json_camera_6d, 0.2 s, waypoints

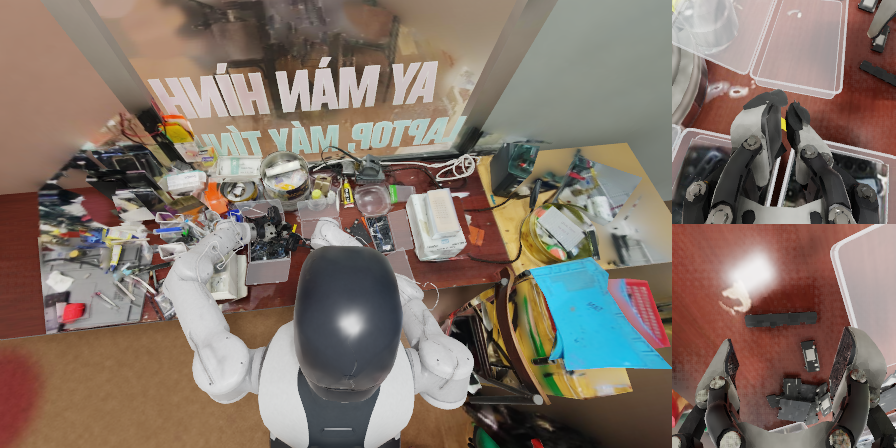R -80 116 1251, -20 33 92, 25 -89 37, 84. L -194 23 1279, 83 -7 55, 33 86 -39, 0. Camera 1237, 1 -41 -91
{"right": {"position": [-0.080, 0.116, 1.251], "rotation": [-0.947, -0.307, -0.098, 0.251, -0.893, 0.374], "gripper": 0.084}, "left": {"position": [-0.194, 0.023, 1.279], "rotation": [0.445, -0.505, -0.740, 0.332, 0.860, -0.387], "gripper": 0.000}}

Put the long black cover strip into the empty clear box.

{"right": {"position": [-0.079, 0.122, 1.253], "rotation": [-0.956, -0.282, -0.074, 0.233, -0.892, 0.387], "gripper": 0.084}, "left": {"position": [-0.194, 0.023, 1.279], "rotation": [0.445, -0.504, -0.740, 0.331, 0.861, -0.386], "gripper": 0.000}}
